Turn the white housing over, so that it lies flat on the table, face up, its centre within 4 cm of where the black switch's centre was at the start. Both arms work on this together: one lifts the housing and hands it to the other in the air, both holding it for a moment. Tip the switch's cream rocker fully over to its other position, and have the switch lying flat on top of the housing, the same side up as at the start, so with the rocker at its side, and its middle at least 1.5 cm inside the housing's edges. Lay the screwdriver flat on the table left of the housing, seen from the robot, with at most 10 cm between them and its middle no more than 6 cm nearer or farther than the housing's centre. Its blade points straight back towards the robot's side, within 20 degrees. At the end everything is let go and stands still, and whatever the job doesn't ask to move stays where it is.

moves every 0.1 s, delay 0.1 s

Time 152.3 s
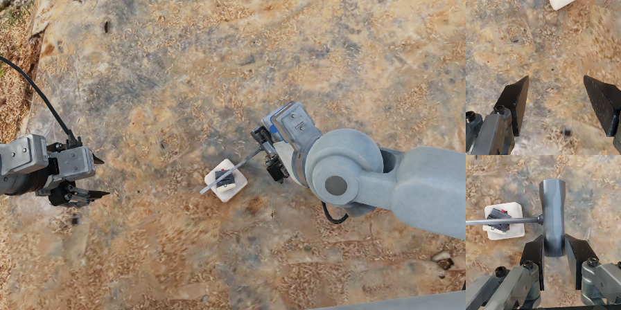C577 R512770313475593526578503563020e615678268 L446763297547587513523502403051e394679203

R473505508501480499490e483475549 L495501497
R474506511502480500490 L497501498
R476507511502480500490 L498501499
R477510509501480499490e475479538
R476510509501480499490e470477539 Le495495502
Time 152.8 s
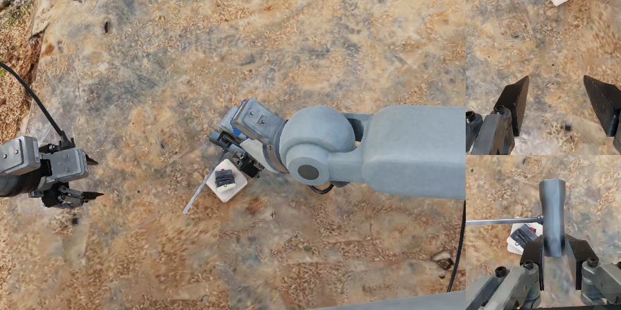C577 R496773313466593516550503587020e606669288 L444763297547587513523502403051e392677203

R477512512502481499490 Le494494503
R479515512501481499490 L500502498
R480517510501481499490e462480530 L501502498
R481518512501481499490e458479529 L501501498
R484523512502481499490 L501501498
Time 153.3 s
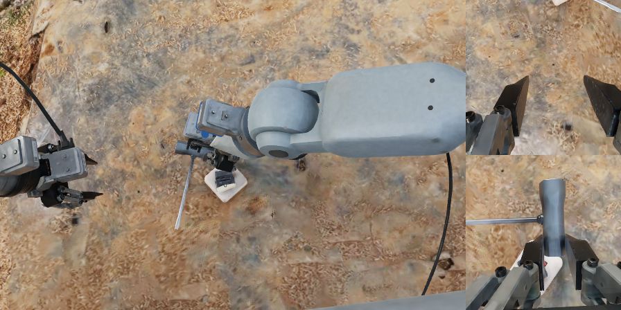C577 R482780313461592503516503599020e589661302 L444763297548587513523502403051e391675204

R487525512502483499490 L501501499
R495518509501490499490 L501501499
R498516509 L501501499
R499517508 L501502498
R497518503 L501502498
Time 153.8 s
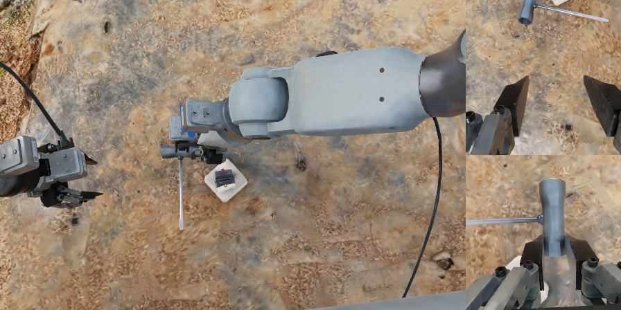C577 R476789315461592497496501600020e575660307 L444763297547587513523502403051e391675204

R498515502 Le496496502
R499512503 Le496496502
R499510502
R500509502
R500508502
